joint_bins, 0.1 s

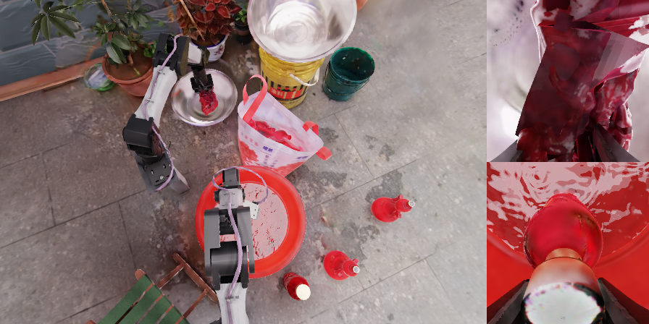R joints 67 155 90 -27 0 108, 162 69 225, -1 -2 -100, -65 -76 2, 45. L joints 52 184 127 -33 0 -26, 291 675 118, 0 0 -100, 97 -22 0, 36. Camera 137 -59 1167, 14 28 -95, 89 -46 0

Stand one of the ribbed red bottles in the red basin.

128 127 125 134 128 128 0 128 129 129 128 128 128 0
